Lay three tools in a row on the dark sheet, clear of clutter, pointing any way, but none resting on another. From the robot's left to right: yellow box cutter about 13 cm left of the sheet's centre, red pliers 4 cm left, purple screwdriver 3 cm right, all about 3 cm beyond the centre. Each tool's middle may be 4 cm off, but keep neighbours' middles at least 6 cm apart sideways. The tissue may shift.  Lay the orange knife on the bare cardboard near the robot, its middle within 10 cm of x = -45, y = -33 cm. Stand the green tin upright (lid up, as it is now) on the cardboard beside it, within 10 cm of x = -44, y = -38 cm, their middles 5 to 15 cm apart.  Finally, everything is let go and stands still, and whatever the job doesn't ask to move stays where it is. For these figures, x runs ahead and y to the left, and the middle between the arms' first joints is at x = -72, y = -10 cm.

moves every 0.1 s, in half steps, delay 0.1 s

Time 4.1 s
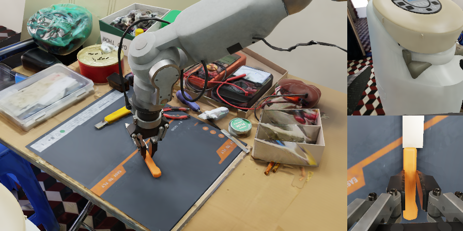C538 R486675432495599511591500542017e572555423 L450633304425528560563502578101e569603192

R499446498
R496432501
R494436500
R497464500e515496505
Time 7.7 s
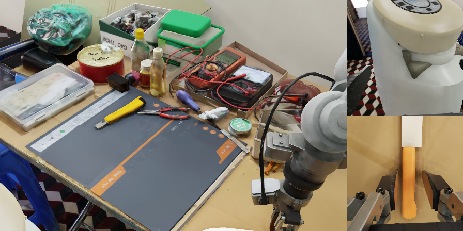C538 R551675376488599501513501599033e613544426 L450633304425528560563502578101e569603192

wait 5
R495480504
R491458511
R474440546498508501506
R465434578500514503506
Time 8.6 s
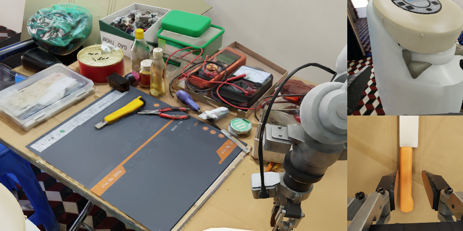C538 R551670377489599500513501599034e617542425 L450633304425528560563502578101e569603192

R454448612504522505516e555478484
R457462620503526503513e530482489
R460474631503530503522
R462480632503534503516
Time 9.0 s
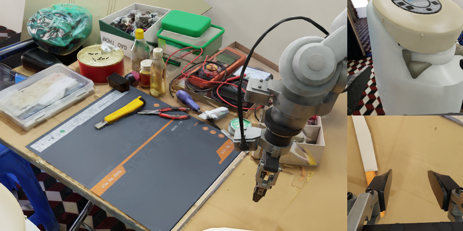C538 R543661397489599502527501596051e626538422 L450633304425528560563502578101e569603192

R469484634503536503522
R473484633504534502515
R487486634503532500509e489480502
R498486635501530502500e489478502
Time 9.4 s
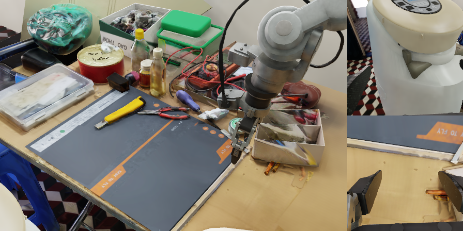C538 R538658422489599505549501587074e627537422 L450633304425528560563502578101e569603192

R520492635503526500500
R532496631503522500500
R538498610501512502500
R542500596
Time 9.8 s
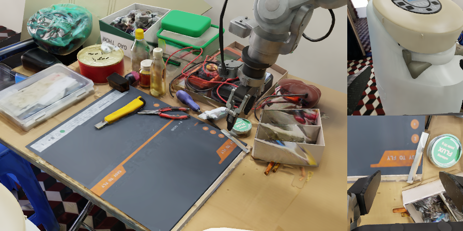C538 R541657446488599507562502578075e626533422 L450633304425528560563502578101e569603192

R534498569
R525500547e482474500
R511500522e484480500
R506500513
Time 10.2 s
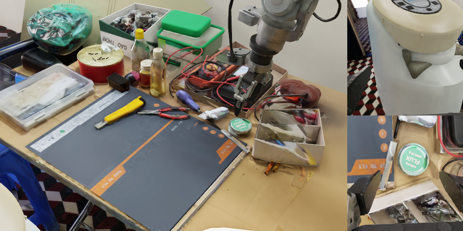C538 R546657458489599507563501578075e623527422 L450633304425528560563502578101e569603192

R501500502
hold
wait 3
R497520503
R497540505
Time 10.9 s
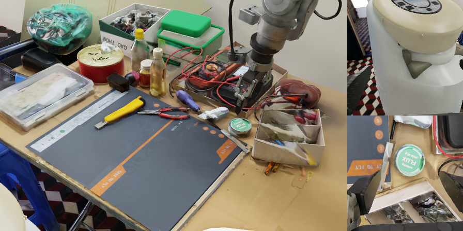C538 R546657459489599508563501577075e621526422 L450633304425528560563502578101e569603192

R500556506e427488514
R500562506e418492513
R507556508
R508550503
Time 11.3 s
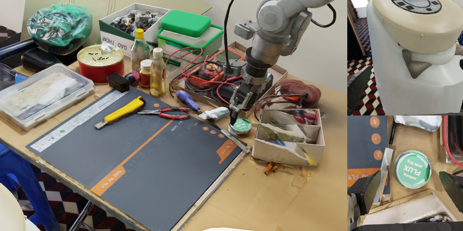C538 R545668459488599508563501578075e610525425 L450633304425528560563502578101e569603192

R500534503
R497524503e460500503
R497512503500502500460e470494502
R503504503502500499460
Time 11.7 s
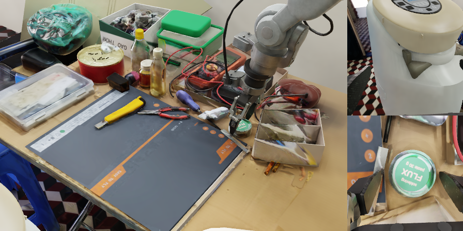C538 R545674460488599508563502577070e603527426 L450633304425528560563502578100e569603192

R503500503502500499460
R503500500502500499460
R503500500500500500460
R502502499499500498460
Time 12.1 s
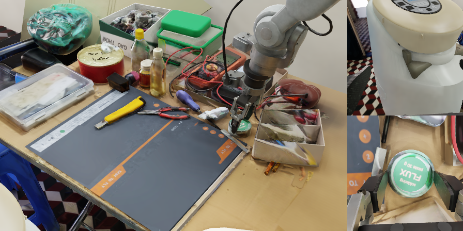C538 R545674460489599509563500577058e602526426 L450633304425528560563502578100e569603192

R501482502
R501462502
R496434501
R496418498
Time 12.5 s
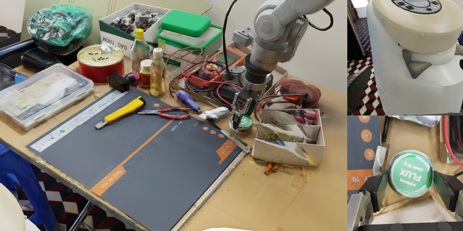C538 R546669460490599508564500577058e604523425 L450633304425528560563502578100e569603192

R493430501e511446482
R493448501e487446485
R500474500
R500492500
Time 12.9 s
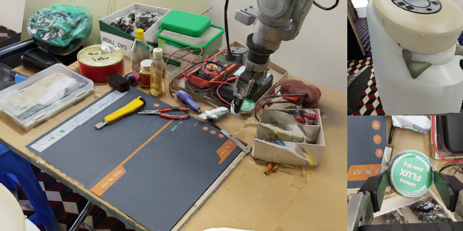C538 R545657460490599508564500577058e607515422 L450633304425528560563502578100e569603192

hold
hold
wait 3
R487494476501498502490
R478488453501496502490
